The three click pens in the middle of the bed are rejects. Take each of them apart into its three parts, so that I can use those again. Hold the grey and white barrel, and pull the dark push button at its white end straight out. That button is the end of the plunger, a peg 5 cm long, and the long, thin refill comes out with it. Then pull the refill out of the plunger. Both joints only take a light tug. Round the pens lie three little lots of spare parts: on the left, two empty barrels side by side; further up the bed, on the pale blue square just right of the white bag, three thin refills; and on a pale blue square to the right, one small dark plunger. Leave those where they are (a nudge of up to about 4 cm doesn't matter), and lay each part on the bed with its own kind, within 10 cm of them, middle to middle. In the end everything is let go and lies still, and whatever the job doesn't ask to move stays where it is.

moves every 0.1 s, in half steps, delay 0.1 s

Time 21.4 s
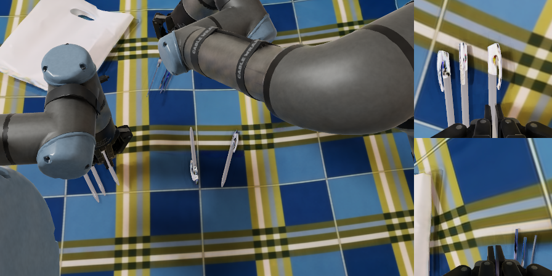C559 R476705432452587511585550481006 L450710356501600500587499549008

R548498518501510501495 L501518499499500501509
R548498518501510501495 L501512499500500500509
R545498518501508501495 L501508499500500500509
R535496514500506500495 L501506499500500500508
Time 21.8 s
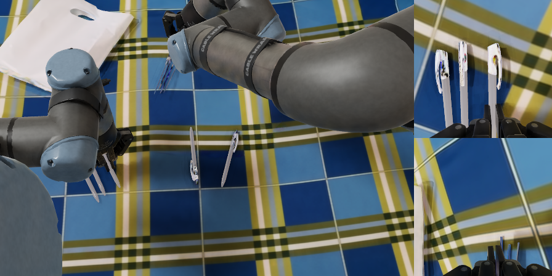C559 R482705434452587513584550477006 L450713356500600500587500549020

R534496512 L501498499
R531496512500506500495 L501494499
R529496511 L501490499
R528492512 L500484500500500500508
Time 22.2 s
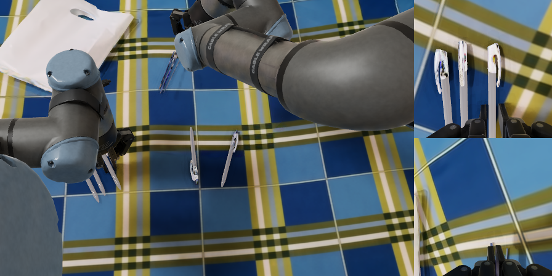C559 R485705435452587514583550476006 L450713355500600500587500549017

R525490512 L500478500500500500508
R521486513 L500474503500500500508
R519486512 L500474503500500500508
R512486510 L500480503500500500505
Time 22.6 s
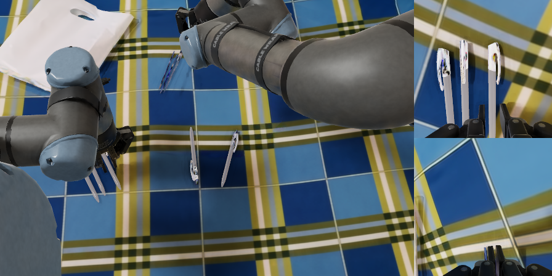C559 R488705437452587514583550475006 L450711355500600500587500549022

R517480515 L500474503
R519474518 L500466500
R522470520 L500460500
R523468522 L500458500
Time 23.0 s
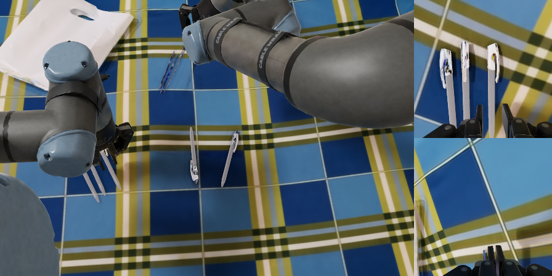C559 R490703438452587514583550475006 L450708355500600500587500549025

R519474518 L499466501
R514480515 L500474503
R510486510 L500484503
R505488506 L500490503
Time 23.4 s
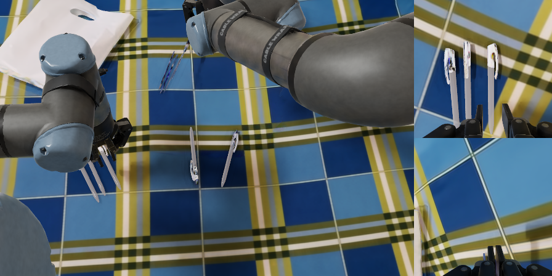C559 R492701440452587514583550475006 L450704355500600500587500549025

R504492504 L501494501
R504494502 L500496500
R503494500
R503494500
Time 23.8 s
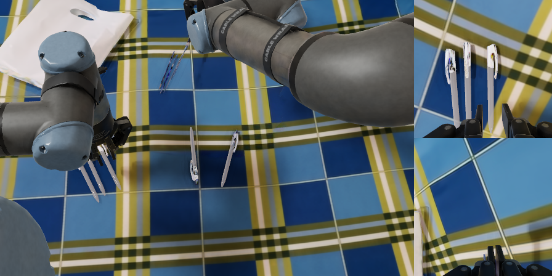C559 R492700441452587514583550475006 L450703355500600500587500549025

R500496500
hold
hold
hold
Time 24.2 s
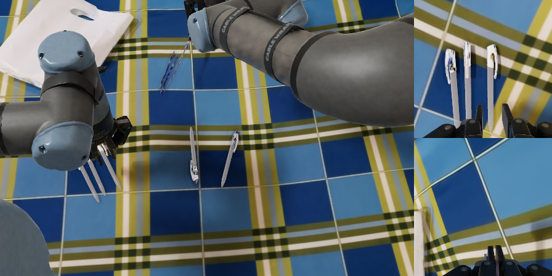C559 R493700441452587515583550475006 L450703356500600500587500549025

hold
L504500507500502500500
L512496527499508496500
L524492557497518489500
L538486593496530482500
L554482627495542474500
L568478656495552469500
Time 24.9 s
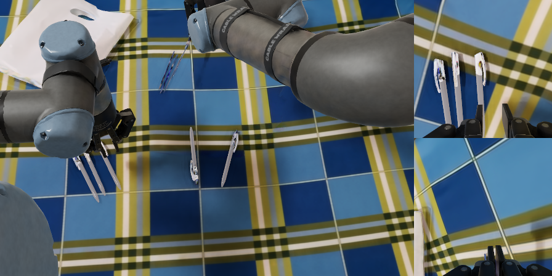C559 R493700441452587514583550475006 L453702363505600499591496542025

L581474679495560463500
L589474693498564458500
L596474698500568453500
L601476697504568452500
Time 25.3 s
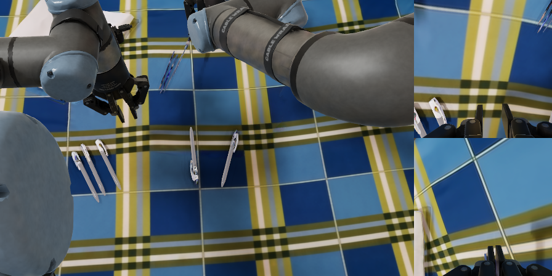C559 R492700441452587514583550475006 L462699382518598495596484522025

L600478687506566451500
L596480674508562454500
L588484654510556455500
L577488631510548461500
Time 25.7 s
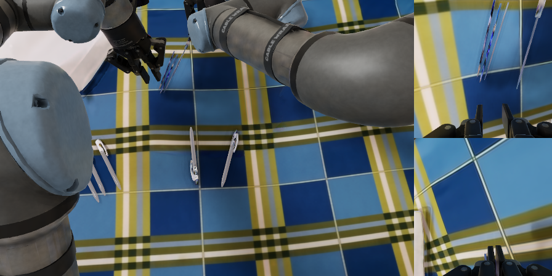C559 R492700441452587514583550475006 L475696407537592488592462492025

L564492605509538466500
L549494575508528476500
L531498548506518483500
L519500526503510492500
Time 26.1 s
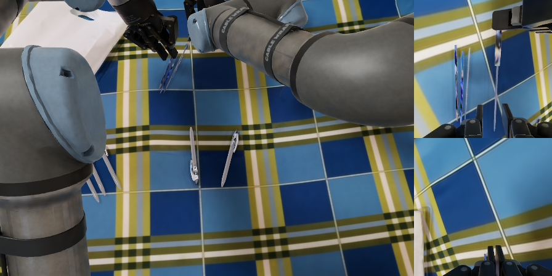C559 R492700441452587514583550475006 L482695419546587486584452477025

L511502514502506496500
L505502506
L503502503
hold
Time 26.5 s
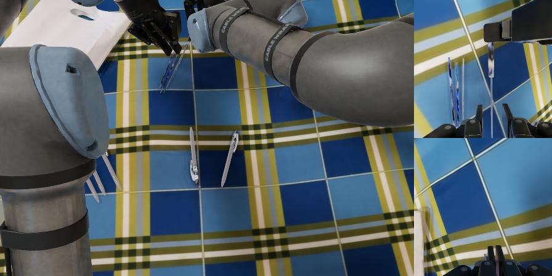C559 R492700441452587514583550475006 L483695420547587485583450474025

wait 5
L503504500
L506510497
L511518497
L514526495
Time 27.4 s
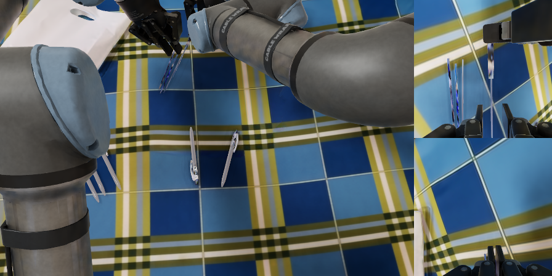C559 R492700441452587514583550475006 L484695421547587485583450474025

L514526495
L514528495
L514528495
L510522496
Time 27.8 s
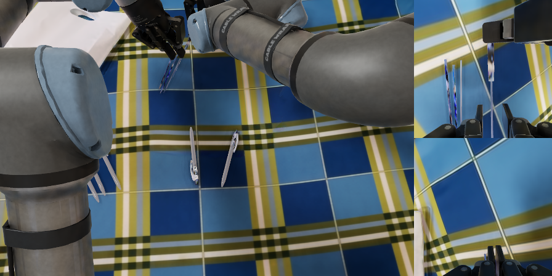C559 R492700441452587514583550475006 L485698420547587485583450474025

L510518496
L507516496
L506512497
L506510497
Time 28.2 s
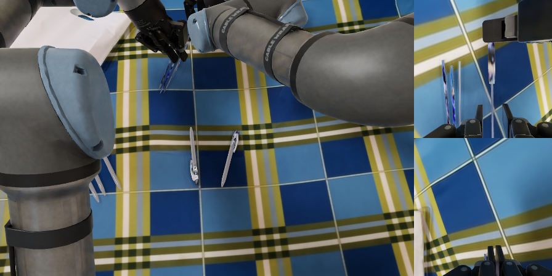C559 R492700441452587514583550475006 L486700420547587485583450474025

L503506497500500500476
L501504499500500500476
L500502500500500500476
hold
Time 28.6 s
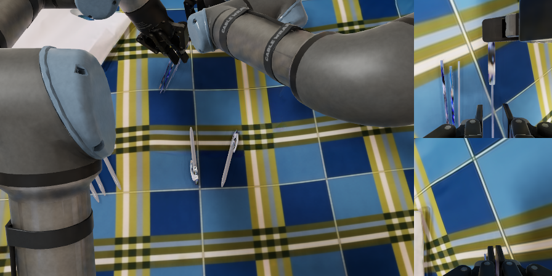C559 R492700441452587514583550475006 L487701420547587485583450474018

R501500501 L499500499500500500483
R501498501 L500498497
R504492510 L496492490
R505486517 L495486483
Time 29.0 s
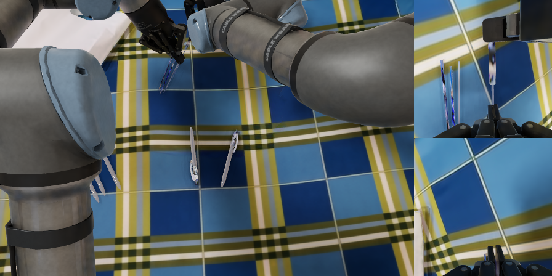C559 R493700441452587514583550475006 L487701419548587485583450474001

R508480526 L491478476
R509476530 L489474471
R509480527 L491474473
R509482524 L491474476
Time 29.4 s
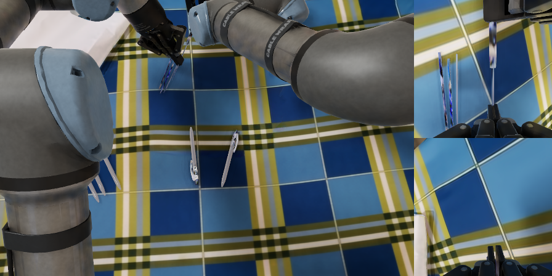C559 R493697443452587515583550475006 L486700417548587485583450474001

R505488517 L492480483
R504494510 L493486490
R503498506 L495490494
L496492498
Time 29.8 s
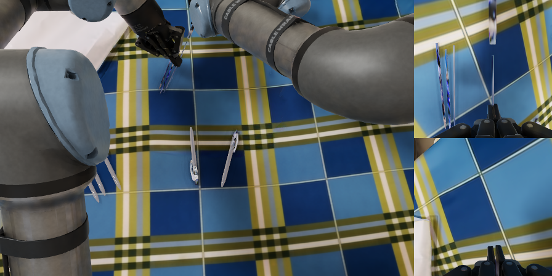C559 R494695446452587515583550475006 L485698414548587485583450474001

L497494500
L499496501
hold
hold
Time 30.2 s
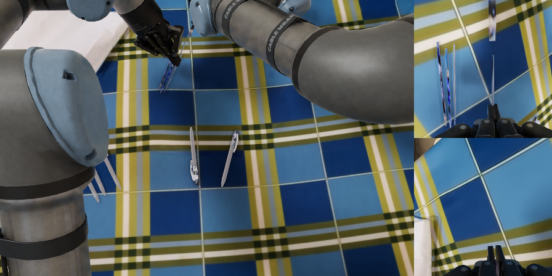C559 R494695446452587515583550475006 L485697414547587485583450474001

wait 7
R550508500499504490495
R676528491495510469495
R839546460486516442495
R815538461487516446495
R750526462488512459495
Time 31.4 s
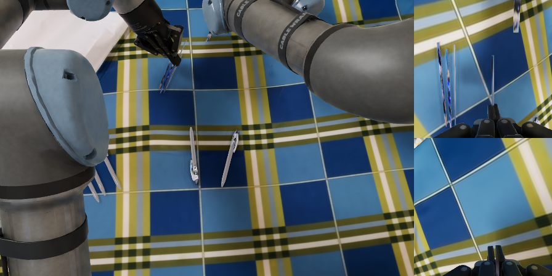C559 R518700445466593514588537469006 L485697414547587485583450474001

R813526421482510449495
R740516433484508460495
R809516393477506450495
R737508410480504461495
